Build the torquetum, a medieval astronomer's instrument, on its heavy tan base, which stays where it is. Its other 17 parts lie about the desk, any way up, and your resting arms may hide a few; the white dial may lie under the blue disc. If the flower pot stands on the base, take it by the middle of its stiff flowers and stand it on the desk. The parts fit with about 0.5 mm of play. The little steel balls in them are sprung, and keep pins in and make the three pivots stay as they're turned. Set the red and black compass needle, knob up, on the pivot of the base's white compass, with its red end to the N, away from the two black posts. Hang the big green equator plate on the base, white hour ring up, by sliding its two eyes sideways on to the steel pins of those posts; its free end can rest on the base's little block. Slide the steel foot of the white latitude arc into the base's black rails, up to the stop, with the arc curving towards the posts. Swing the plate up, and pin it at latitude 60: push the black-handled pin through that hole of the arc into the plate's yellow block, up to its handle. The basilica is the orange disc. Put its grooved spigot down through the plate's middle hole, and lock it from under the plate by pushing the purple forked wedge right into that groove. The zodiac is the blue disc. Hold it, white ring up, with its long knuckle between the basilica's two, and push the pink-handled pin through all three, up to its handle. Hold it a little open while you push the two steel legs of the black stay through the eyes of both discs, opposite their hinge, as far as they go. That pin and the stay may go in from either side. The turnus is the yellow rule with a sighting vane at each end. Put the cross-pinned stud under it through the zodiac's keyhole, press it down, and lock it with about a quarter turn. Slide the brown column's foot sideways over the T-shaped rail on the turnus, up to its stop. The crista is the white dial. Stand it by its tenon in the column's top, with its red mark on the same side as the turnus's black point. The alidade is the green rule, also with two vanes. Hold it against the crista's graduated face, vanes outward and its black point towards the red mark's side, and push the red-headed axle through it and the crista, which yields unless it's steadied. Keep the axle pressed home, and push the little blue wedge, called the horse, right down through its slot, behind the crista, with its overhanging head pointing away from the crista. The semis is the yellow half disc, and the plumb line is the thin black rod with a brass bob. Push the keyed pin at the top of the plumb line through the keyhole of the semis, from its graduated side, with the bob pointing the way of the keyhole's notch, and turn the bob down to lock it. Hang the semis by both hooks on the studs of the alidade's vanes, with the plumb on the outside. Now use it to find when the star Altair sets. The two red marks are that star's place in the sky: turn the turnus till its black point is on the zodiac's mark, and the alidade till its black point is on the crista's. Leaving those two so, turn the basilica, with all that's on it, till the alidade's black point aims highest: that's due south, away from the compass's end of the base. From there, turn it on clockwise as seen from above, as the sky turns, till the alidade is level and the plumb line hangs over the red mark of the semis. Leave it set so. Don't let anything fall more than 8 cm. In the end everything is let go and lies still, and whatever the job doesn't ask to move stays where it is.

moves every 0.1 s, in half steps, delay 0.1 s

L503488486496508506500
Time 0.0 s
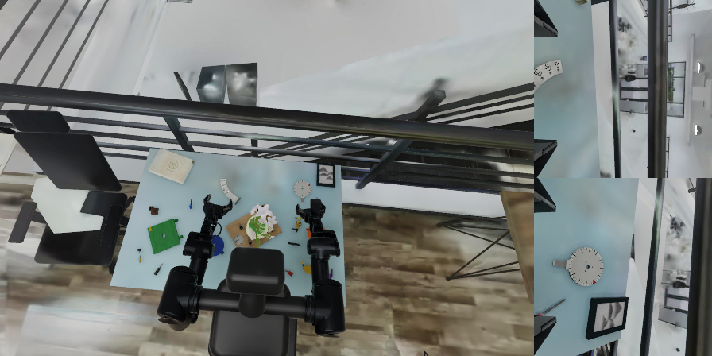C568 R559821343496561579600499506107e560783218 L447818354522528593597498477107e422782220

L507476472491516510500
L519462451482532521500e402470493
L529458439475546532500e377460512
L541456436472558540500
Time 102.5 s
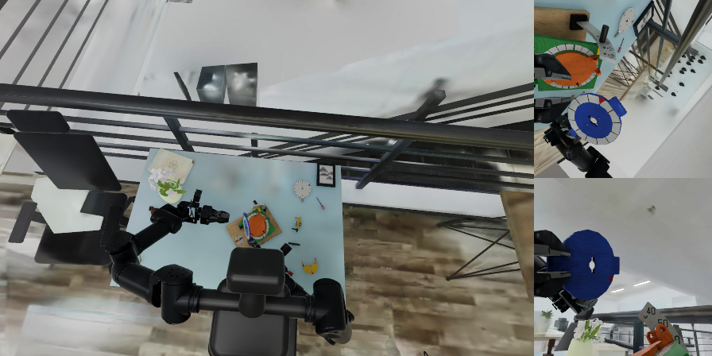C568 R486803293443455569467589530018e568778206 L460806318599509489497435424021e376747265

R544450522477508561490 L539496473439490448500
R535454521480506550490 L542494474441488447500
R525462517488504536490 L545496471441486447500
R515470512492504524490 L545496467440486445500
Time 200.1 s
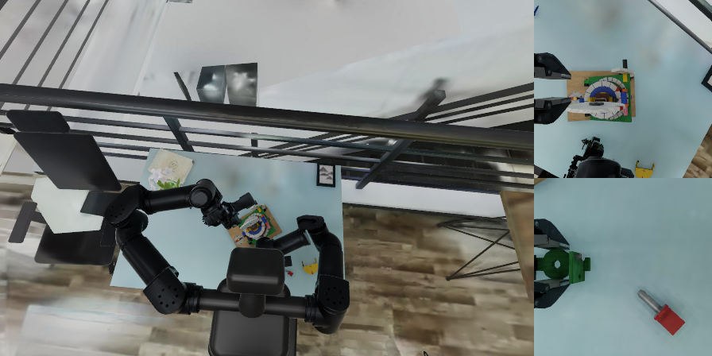C568 R502858266500600501511501401036e558755287 L473770310523596515548502412023e388713296

R499500498498500501464
R500500500500500500464
hold
hold
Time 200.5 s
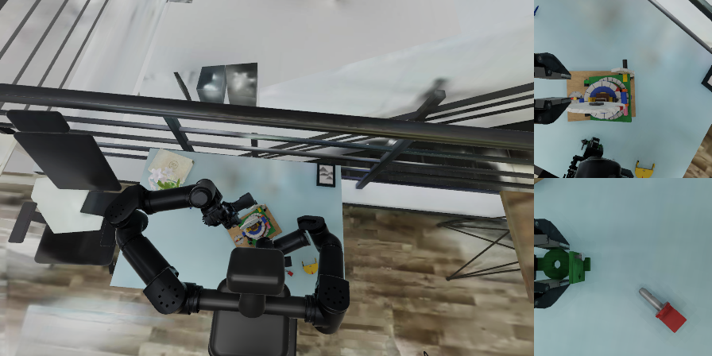C568 R502858265499600500510500401036e558756286 L473770310523596515548502412023e388713296

hold
hold
R500486500
R500474500
R499470503
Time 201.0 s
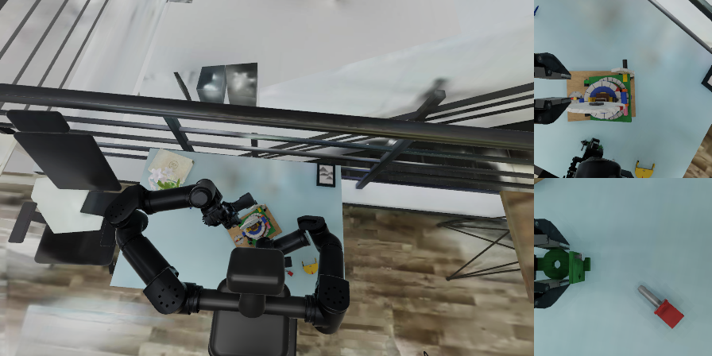C568 R502857265500600500510500401036e559756286 L473770310523596515548502412023e388713296

R499472504498502501490
R499472504494506500490
R499472504492508501490
R498474507489510500490 L504502482501500496500
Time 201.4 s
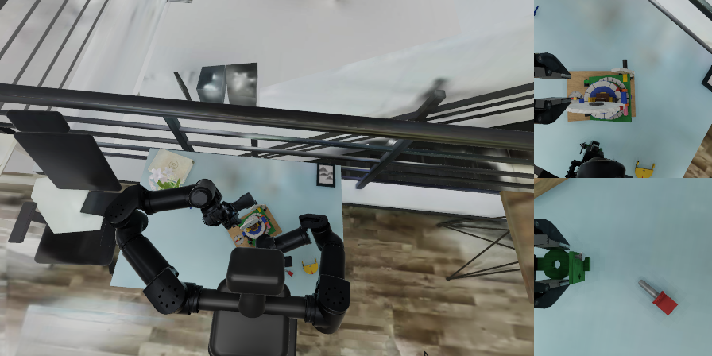C568 R502850264500600497508497400037e560754288 L473770310523596515548502412023e388714296

R499476504489510500490 L510502462499502492500
R499476509489512500490 L522506424494506479520
R500478506487512498490 L533508401492510467520
R497476510485516499490 L538516397490512455537
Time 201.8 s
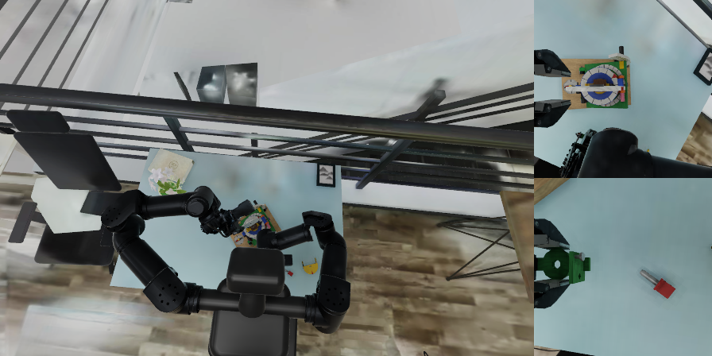C568 R502845264500599487500487401037e562751289 L476771300534593513546495411033e384717291

R497474510485518499490e508472516 L543522406489514445527
R498466511478524499490e515468518 L539528424487514447530
R500462517475526501490 L533530439487512452517
R497456520469536503490 L532534459488510460513
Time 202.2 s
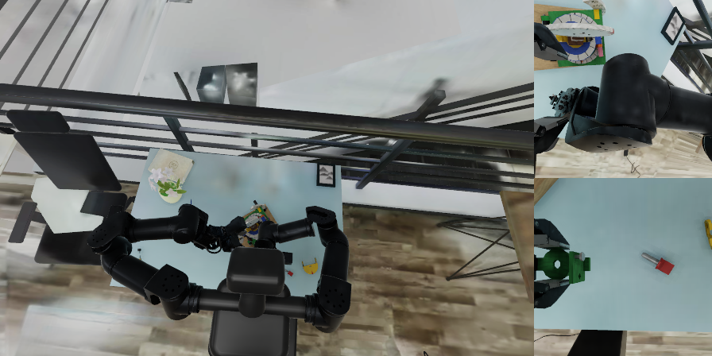C568 R501839264497596472486472405037e565747291 L486775285567574502530476408071e372726275

R496452518465542502490 L529538468488508466506
R494446524457552505490 L527536482489504476500
R492440524454560508490 L521536493491502486500
R491440529455566510490 L514520497495502493500
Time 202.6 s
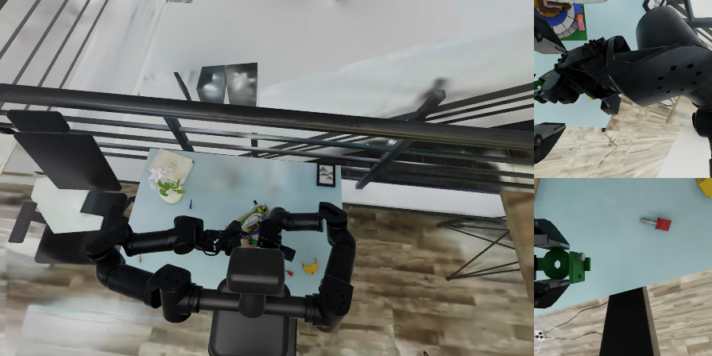C568 R499828265482583448460445426037e572744290 L492780281581558495519466408080e368729265

R490440527455566512490e569488473 L505508496
R492440524458568513490e578492462
R496440525460568514490
R497436522464568517490
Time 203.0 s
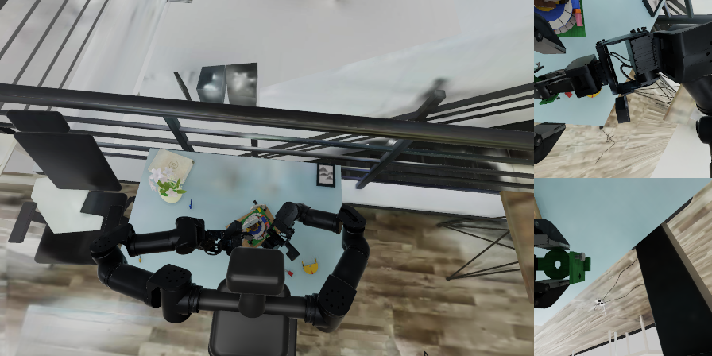C568 R495814270447561441442423472037e586742284 L493782281582556494518464408080e369731265

R495432521466568518490
R493432517472558516490
R497434514478548514490
R497448510486532509490
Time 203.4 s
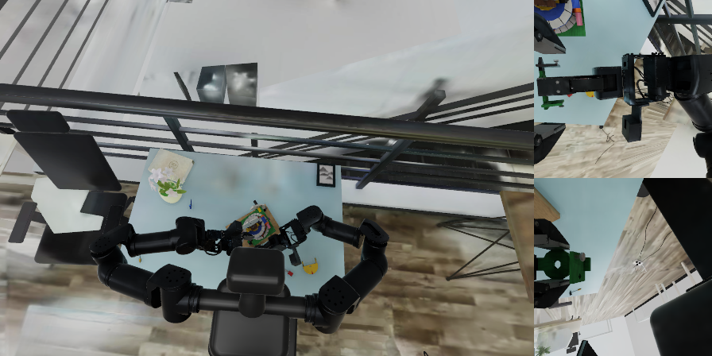C568 R493800275418541460450415515037e602741271 L493782281582556494518464408080e369731265

R499464504491518505490
R499480503497508503490
R501494502
hold
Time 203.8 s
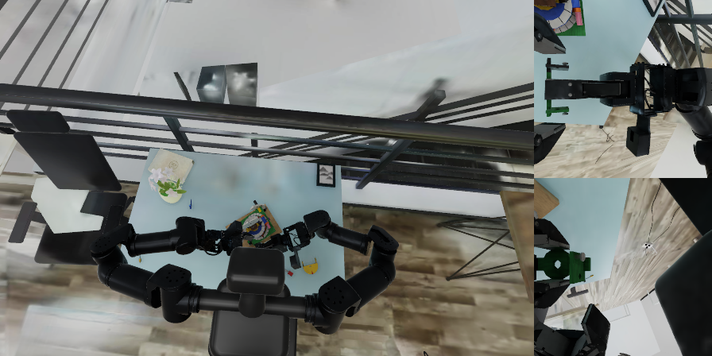C568 R493793276412536468455414526037e607739265 L493782281583556494518464408080e369732266

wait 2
L513510500
L527520499
L534526494
L536526494
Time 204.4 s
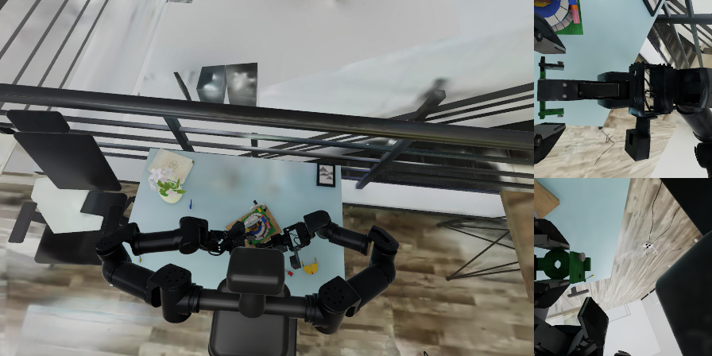C568 R493793276412536469456414526037e607739265 L497784281583556494518464408080e371735268

L530524496
L524520496
L512512498499500503460
L504504499498500501460
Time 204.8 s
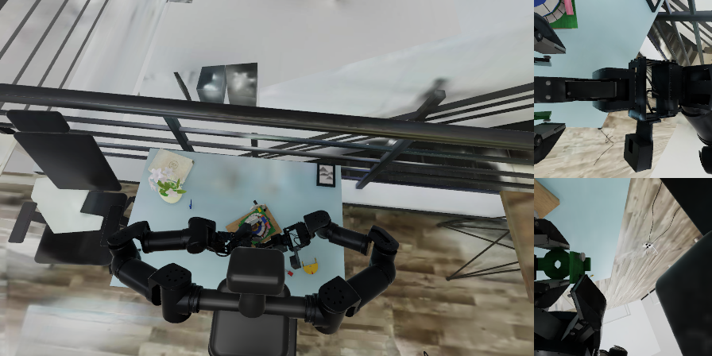C568 R493793276412536469456414526037e607739265 L502788280583556494518464408076e376741271

L498500501500500500460
L498500501500500500460
L500500500500500500460
L500500500500500500460
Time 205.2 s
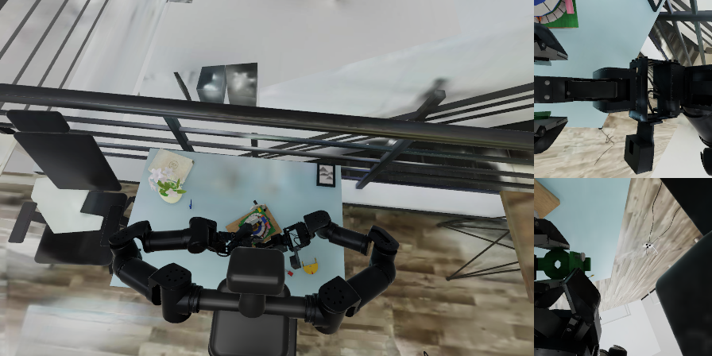C568 R493793276412536469456414526037e607739265 L502789280582556494518464409068e377742271

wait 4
R500500500500500500514
R500500500500500500511
R500500500500500500509
hold
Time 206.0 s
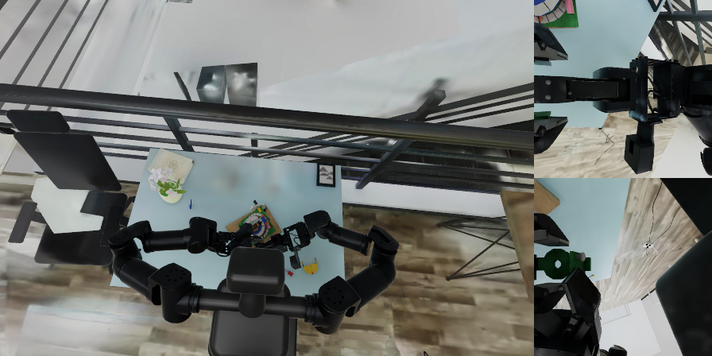C568 R493793276412536469456414526045e607739265 L502789280582556494518464409068e377742271

hold
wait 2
R510496503
R522490507
R533488514
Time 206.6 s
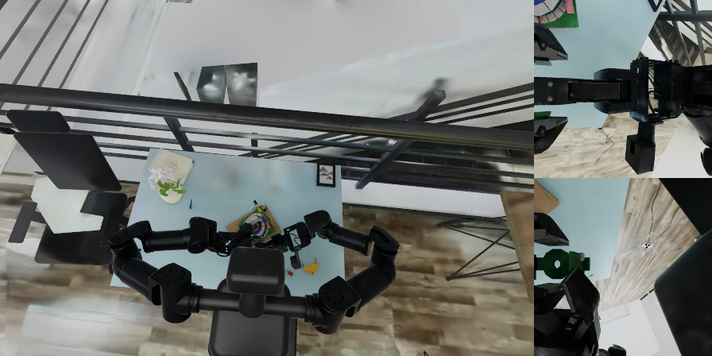C568 R494793276412536468456414526046e608738264 L502789280582556494518464409068e377742271

R536488519
R543486521497506499500
R548484521493510498500
R563506509475530501500
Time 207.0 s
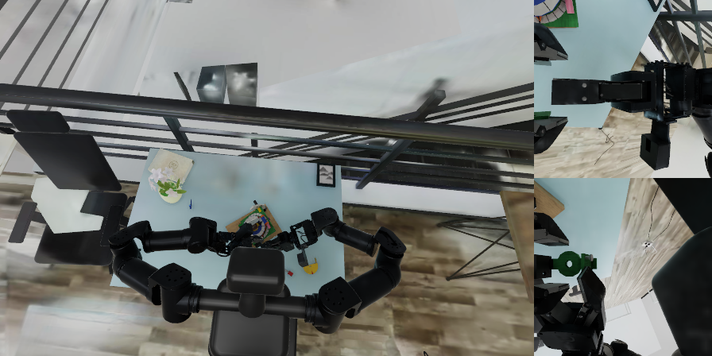C568 R501790279412535469456415528046e611735261 L502789280582556494518464409068e377742271

R574530499460548500500
R575564473448556497500
R566576459446558498500
R560590447442560499500
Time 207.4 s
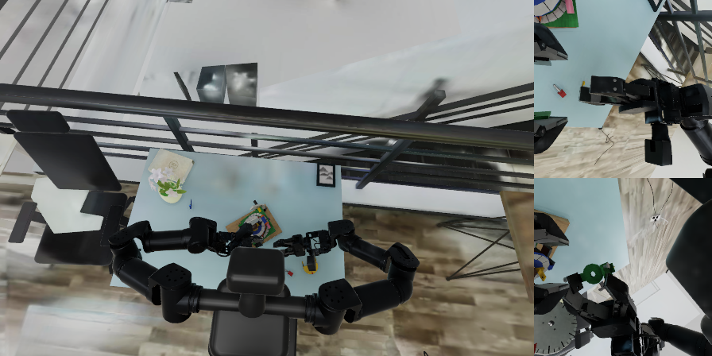C568 R514796279404528492473427562046e618732248 L502789280582556494518464409068e377742271

R556596442442560499500
R555606434444558499500
R553610430445556501500
R551612429445554501496
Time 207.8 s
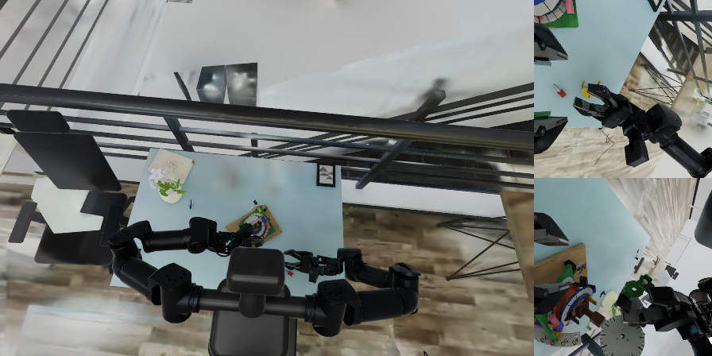C568 R525814271407529523508456589046e620733237 L502789280582556494518464409068e377742271

R546612428449550499500e484546467
R545608429453544500500e480552469
R545604429458542502500
R539588437468532501500
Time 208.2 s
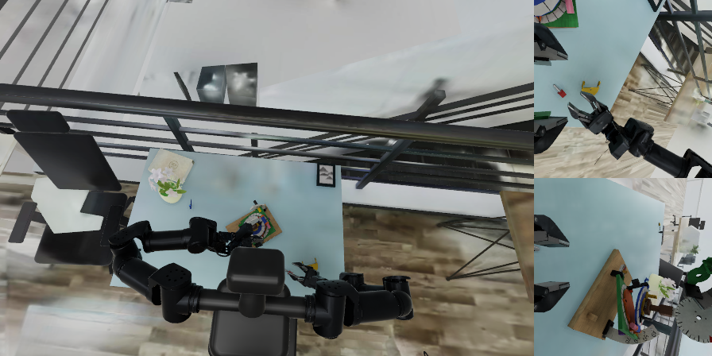C568 R536835260419540544542487590043e617741231 L502789280582556494518464409068e377742271

R533576444475524501500
R525552463483514500500
R517536471489508500500
R508516487496504499500 L497480510507508495490
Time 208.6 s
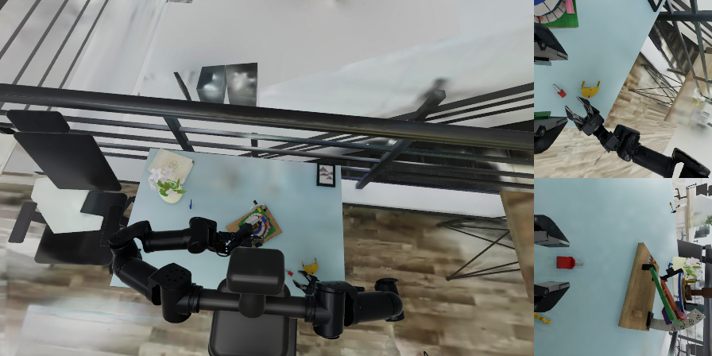C568 R542848252426546549556500583043e613749229 L502789280582556494518464409068e376741272

R501508491 L495460521513516489490
L506438536530536483490
L517428541543552478490
L518440538550564484490
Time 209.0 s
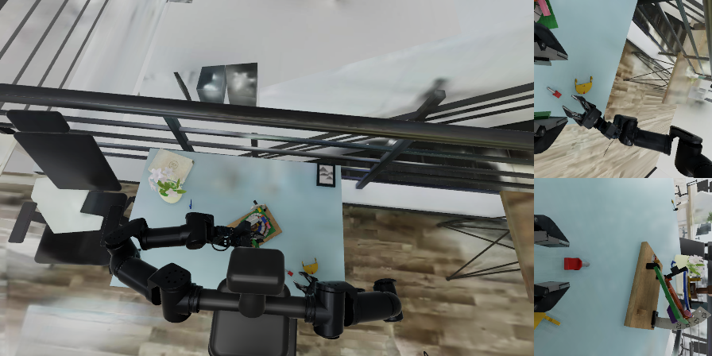C568 R543849251427547550557501582043e612750228 L503780283585550484496476403068e376738274

L512460528549568493490
L497488522547570507490
L485510522548570517490e545496554
L470530530545564526490e546492551
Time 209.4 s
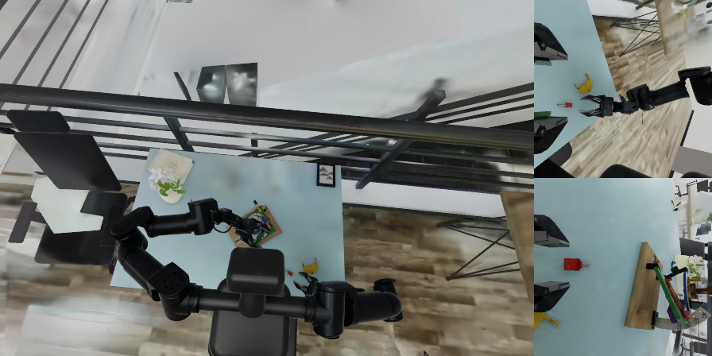C568 R543849251427547550557501582043e612750228 L502775288571559462447508415068e383736284

L463540532543558531490
L462546535537546531490
L467546531529536528490
L476536523515522518490
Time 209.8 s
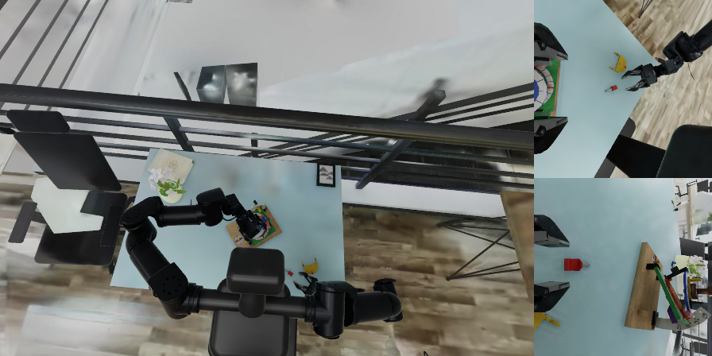C568 R543849251427547550557501582043e612750228 L495782294543581460419515443068e390734292

L485524516508510510490
L491512512504504505490
L499504503
hold
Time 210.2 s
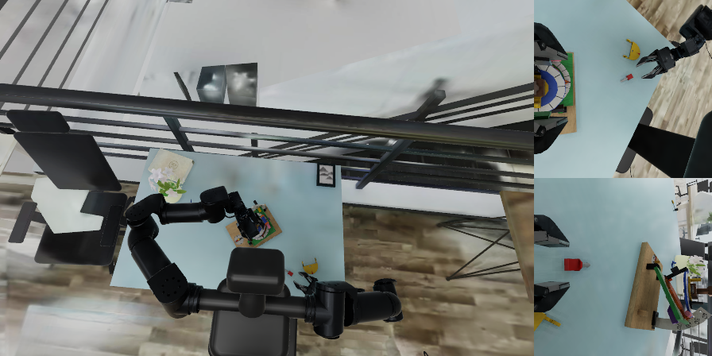C568 R543849251427547550557501582043e612750228 L491787298532587463413511452068e392732295

hold
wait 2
R490508508
R478514514
R467518520501500504500
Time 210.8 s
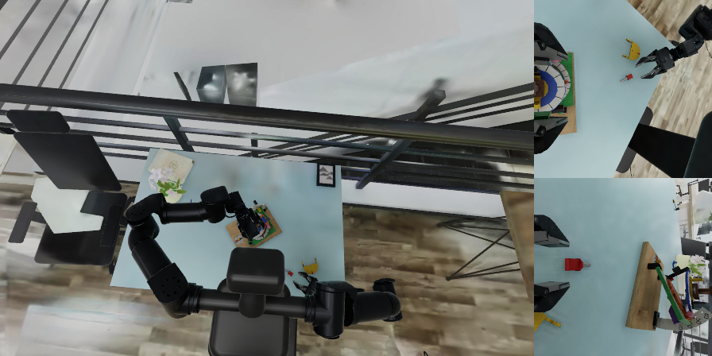C568 R543850251427548550557501582043e612751228 L492787298531587462413511453068e392732295

R465518527
R472516523
R478510516
R490504512500500500460
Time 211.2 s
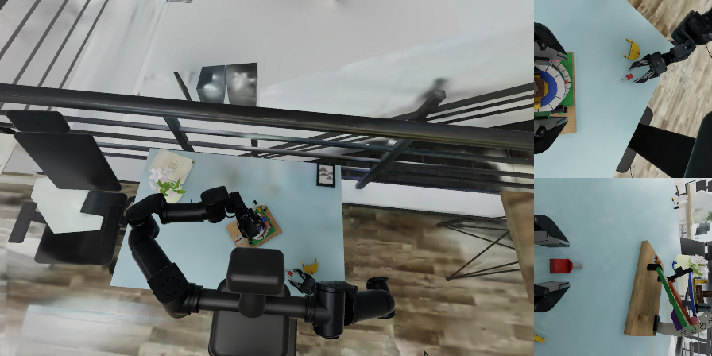C568 R536854255427547550557502582043e608756230 L492787298531587462413511453068e392732295

R496500508500500500460
R499498504502500499469
R499498504502500499483
R499498504500500500483
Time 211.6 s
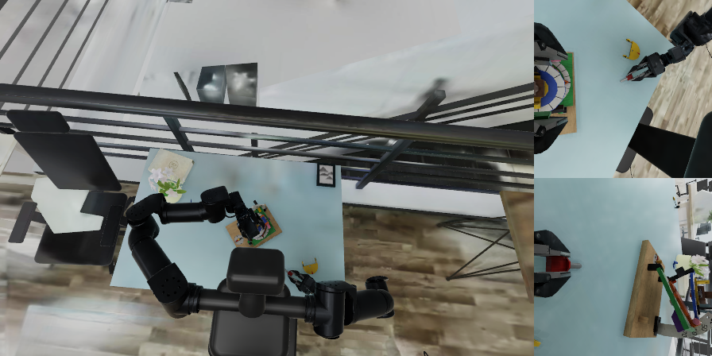C568 R535854255427547550557502582018e607756231 L492787298531587462413511453068e392732295

R501498504500500500483
R501498504
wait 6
R501486502
R500472500
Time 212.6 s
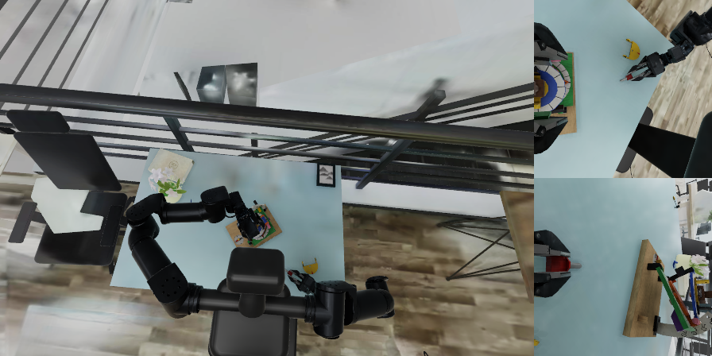C568 R535854256427547550557502582018e608755231 L492787298531587462413511453068e392732295

R491450510496506506490
R479438518491510512490
R454420538484518527490
R436410553475526537490
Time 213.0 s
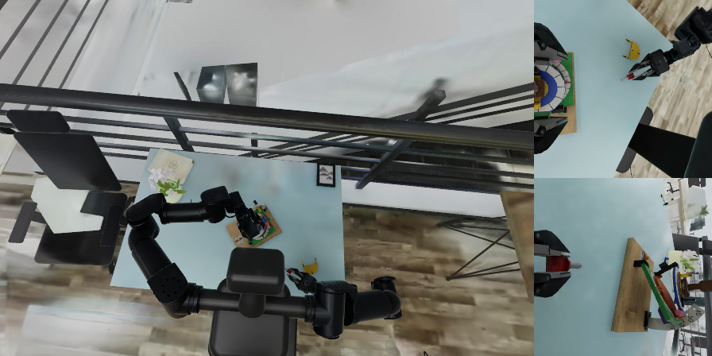C568 R532844259427545552561509579018e612750231 L492787298531587462413511453068e392732295

R424402559468530548490
R424400559466530555490
R427398556466528559490
R426396554463526564490e492512496
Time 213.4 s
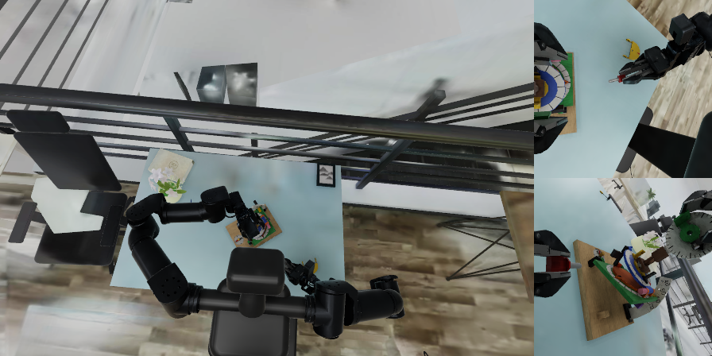C568 R518825271426532559566548558018e613748231 L492787298531587462413511453068e392732295

R430394553463524569490e492514494
R433392551461524569490
R438394548463520569490
R441392549465516568490
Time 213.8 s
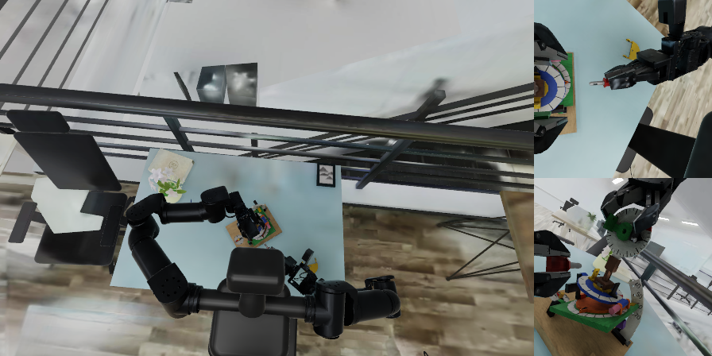C568 R507808281426517565546583531018e611751231 L492787298531587462413511453068e392732295

R449414546475512554490
R453430540483508540490
R465462534489504523490
R474476528496502512490
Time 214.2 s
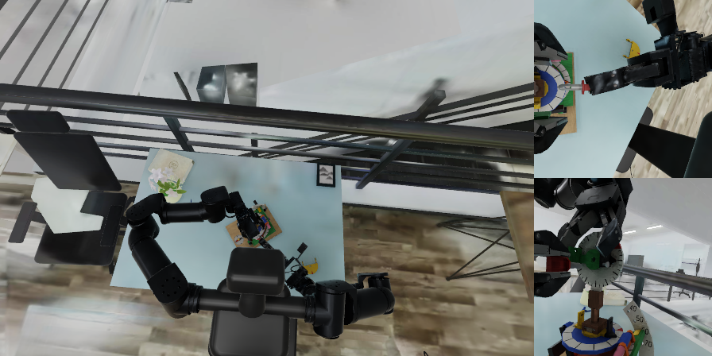C568 R496790290429502570511599508018e608755235 L492787298531587462413511453068e392732295

R483492525e488514502
R485496522e488514502
R492502513
R496502506
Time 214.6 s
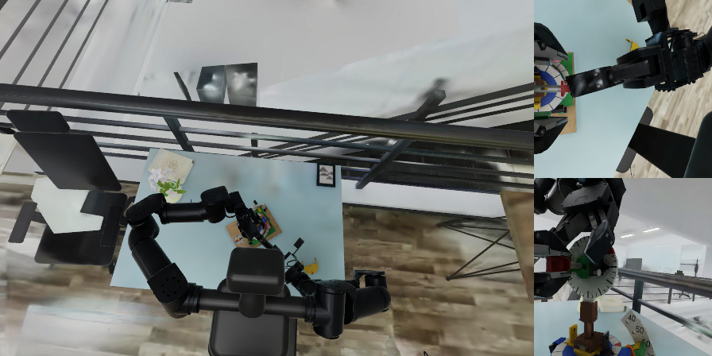C568 R493788295429500570507599507018e606758236 L492787298531587462413511453068e392732295

hold
hold
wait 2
R497500503 L497498503
R496500508502498499490 L495498504499498498490
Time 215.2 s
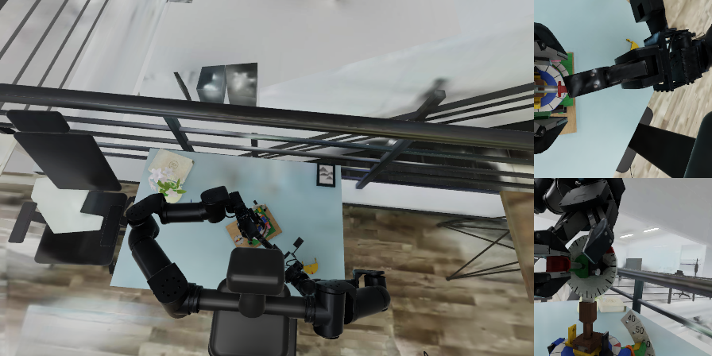C568 R492788296429500571507599507018e605758236 L492787298531587462413511453068e392732295

R498500505 L494498508
L494496508
L498498505
hold
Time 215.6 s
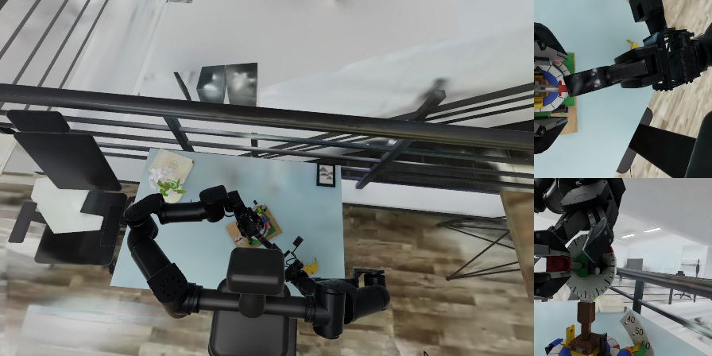C568 R492788297429500570508599508018e605758237 L491787299532587462413511452068e392732294

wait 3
R499500503 L501498502
hold
R498500505
R498500507
R496500508
R496500508
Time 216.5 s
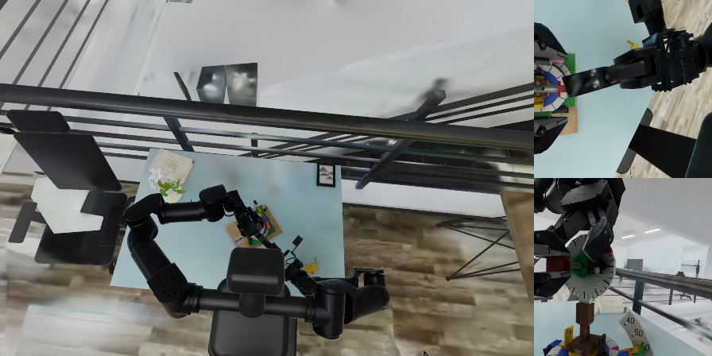C568 R491788297428500570507599508018e605758238 L491787299532587462413512452068e391732294

R496500508
R496500508
R496500508
R496500508
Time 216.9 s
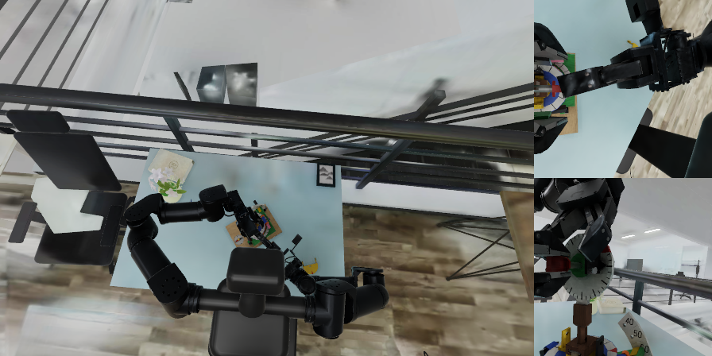C568 R491788299428500570507599508018e604759238 L491787299532587462413511452068e391732294

R496500508
R496500508
R496500508
R496500508
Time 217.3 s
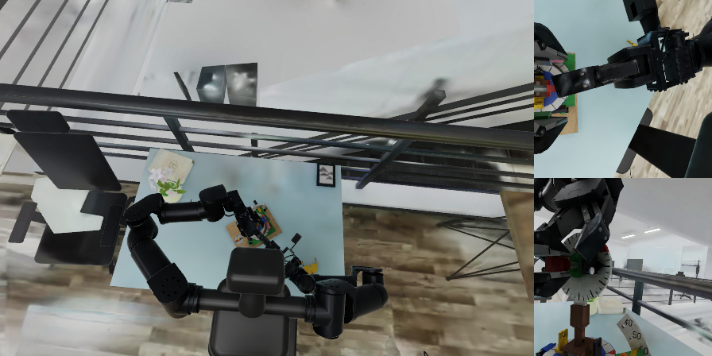C568 R490788300428500570507599508018e604759239 L491787299532587462413511452068e392732294

R496500508
R496500508
R498500505
hold
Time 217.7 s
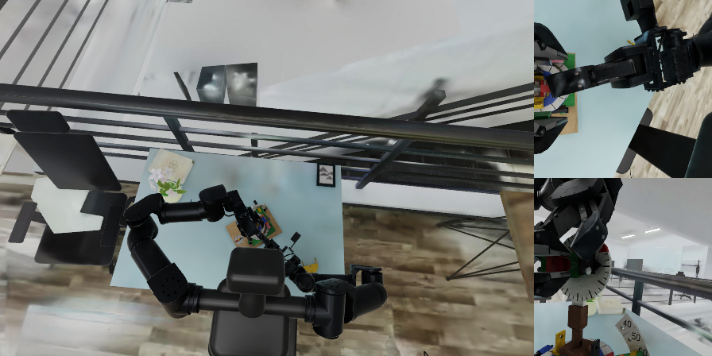C568 R490788301428500570507599508018e603760240 L491787299532587462413511452068e392732294

hold
hold
R499500503
R498502505
R497500503
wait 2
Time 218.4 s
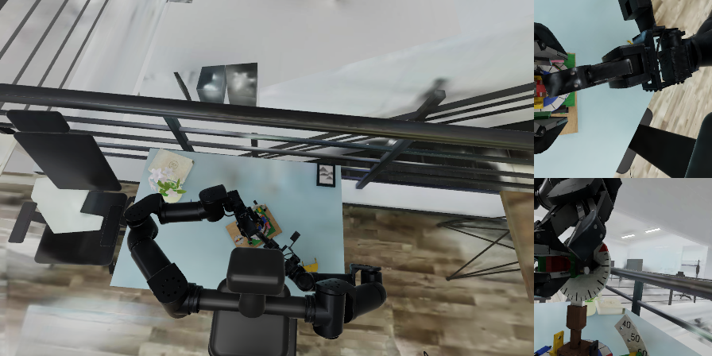C568 R489788302428500570508599508018e603760240 L491787299532587462413511452068e392732294

hold
R502502495
R507502489
R509502484
R509502484
R509502484
R509502484
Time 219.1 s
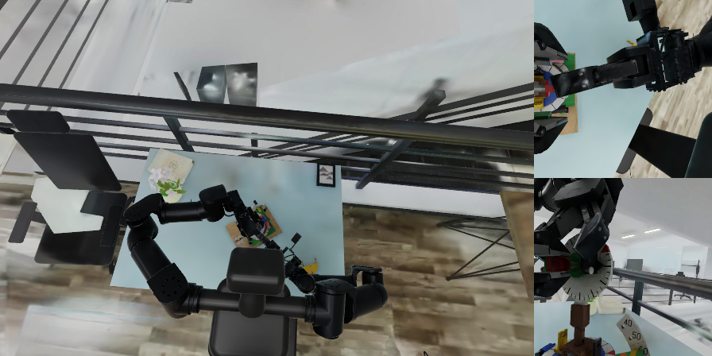C568 R490788300428500570508599508018e604759239 L491787299532587462413511452068e392732294

R507502489
R502502495
hold
hold
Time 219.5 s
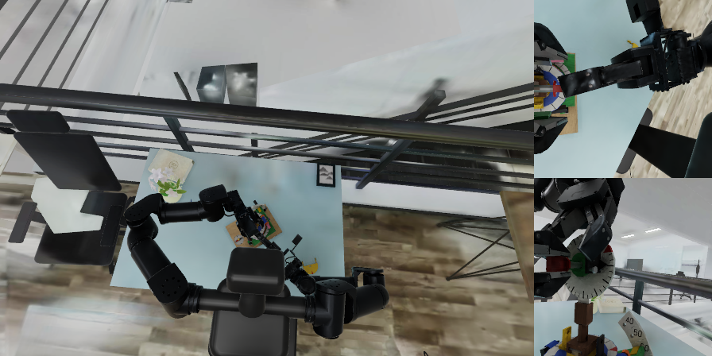C568 R491788298428500570508599508018e604759238 L491787299532587462413511452068e392732294

R501498497499502498490 L500498500497500499490
R499498498 L499498503
R497498499495502498490 L497500503495500498490
R497496499495502498490 L495500504
R497496499 L495500504495500498490
